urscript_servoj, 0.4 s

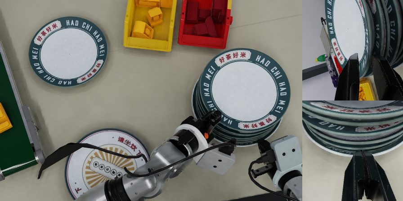R joints 2 -34 -31 -24 21 52 38, 289 -265 50, 85 24 -47, 28 -96 0, 0. L joints -65 1 -51 6 53 21 -51, 334 -162 120, 55 -66 -51, -33 39 -86, 16. Camera 79 -9 914, 36 -3 -93, -10 -100 0
servoj([0.0423, -0.5967, -0.5458, -0.4170, 0.3634, 0.9143, 0.6673]) # right
rq_move(255) # right
servoj([-1.1330, 0.0248, -0.8962, 0.1021, 0.9256, 0.3597, -0.8842]) # left
rq_move(205) # left

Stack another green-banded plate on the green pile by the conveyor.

servoj([0.0399, -0.5939, -0.5414, -0.4167, 0.3680, 0.9298, 0.6658]) # right
servoj([-1.1363, 0.0088, -0.9044, 0.1472, 0.9181, 0.3409, -0.8554]) # left
rq_move(255) # left
